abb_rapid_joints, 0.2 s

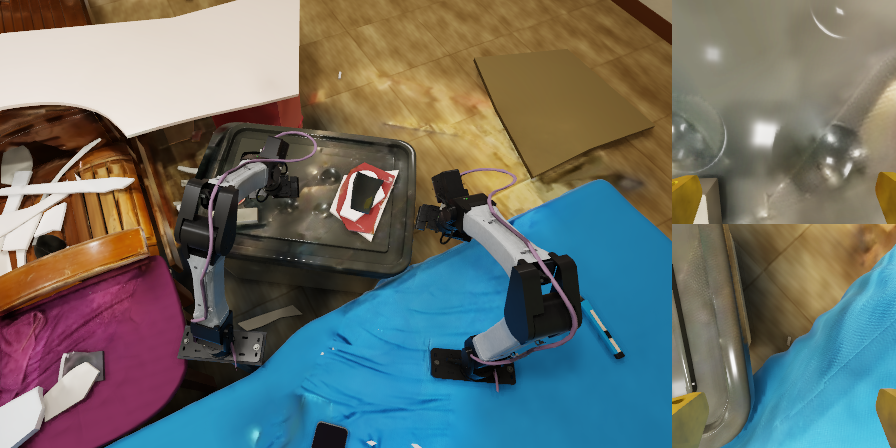R joints 18 93 62 -42 10 27, 339 -231 138, 34 -8 -94, -19 -98 1, 87. L joints -11 119 81 -34 -8 -18, 449 244 73, 34 7 -94, 15 -99 -2, 90. Camera -141 21 1029, 46 3 -89, 8 -100 1
T_ROB_R: MoveAbsJ [17.8,92.5,62.5,-42.0,10.0,26.9], vmax, fine, tool0;
T_ROB_R: g_MoveTo 87.0;
T_ROB_L: MoveAbsJ [-11.2,118.6,81.0,-33.6,-7.9,-18.1], vmax, fine, tool0;
T_ROB_L: g_MoveTo 89.7;

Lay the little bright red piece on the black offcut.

T_ROB_R: g_MoveTo 88.0;
T_ROB_L: MoveAbsJ [-0.8,114.6,76.6,-26.8,-4.7,-11.9], vmax, fine, tool0;
T_ROB_L: g_MoveTo 90.8;
